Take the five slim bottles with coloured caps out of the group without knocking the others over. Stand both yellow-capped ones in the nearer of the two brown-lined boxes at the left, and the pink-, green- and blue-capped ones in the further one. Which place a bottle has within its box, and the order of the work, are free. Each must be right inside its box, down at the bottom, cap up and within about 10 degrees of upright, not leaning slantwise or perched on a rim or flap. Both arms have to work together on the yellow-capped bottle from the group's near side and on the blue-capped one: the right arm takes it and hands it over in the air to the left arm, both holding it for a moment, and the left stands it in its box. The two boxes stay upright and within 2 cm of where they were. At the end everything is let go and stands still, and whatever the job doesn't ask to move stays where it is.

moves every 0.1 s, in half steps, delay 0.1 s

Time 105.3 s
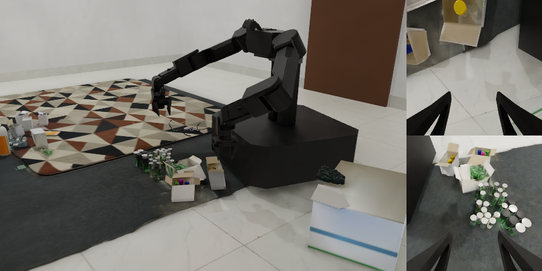C520 R445660762527558423406500467059e485584816 L523675640501600496598500517059e562581595

L501484479
L497486484
L496486486
L497486484
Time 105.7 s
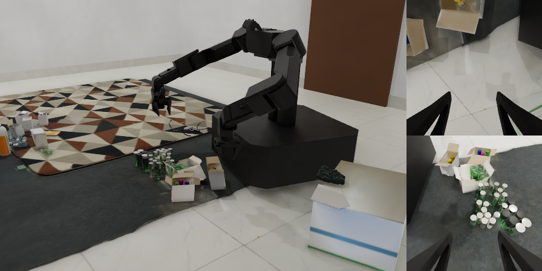C520 R445660762527558423406500467059e485584816 L524674636501600496598500517059e565578593

L498486482
L498486482
L496488488
L494488494
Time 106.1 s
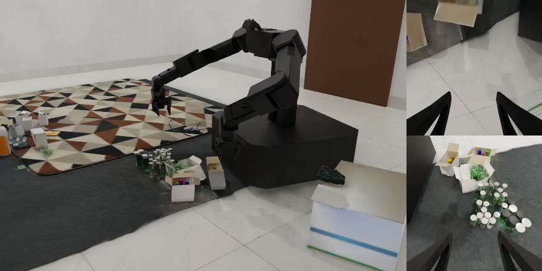C520 R445660762527558423406500467059e485584816 L525673634501600496598500517059e566577593

L492488497
L492490497
L492490497
L492490497
L494492498
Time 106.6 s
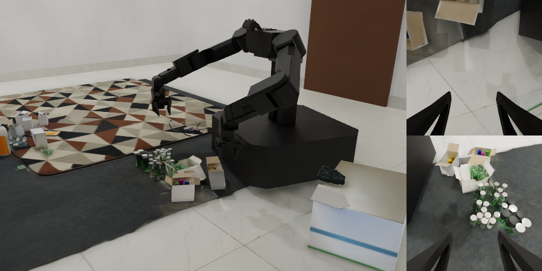C520 R445660762527558423406500467059e485584816 L525673633500600496598500517059e567577592

L497494501
L499496504
hold
hold
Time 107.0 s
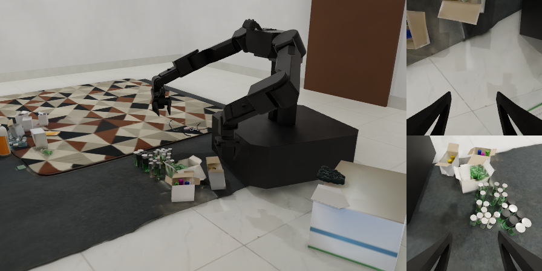C520 R445660762527558423406500467059e485584816 L524672633500600496599501517059e567576592

hold
hold
hold
hold
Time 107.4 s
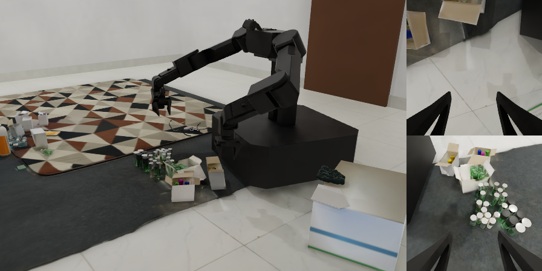C520 R445660762527558423406500467059e485584816 L524672633500600496599501517059e567576592

hold
hold
hold
hold
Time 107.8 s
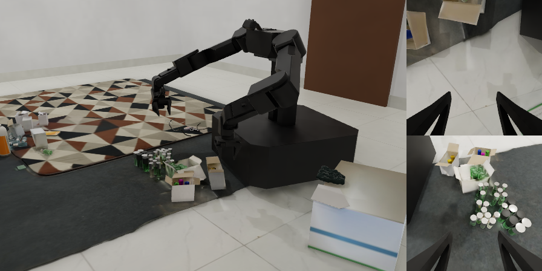C520 R445660762527558423406500467059e485584816 L524672633500600496599501517059e567576592

hold
hold
hold
hold
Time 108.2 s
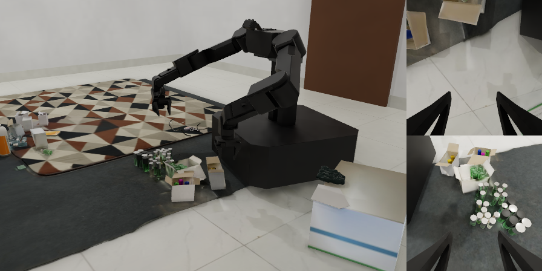C520 R445660762527558423406500467059e485584816 L524672633500600496599501517059e567576592

done
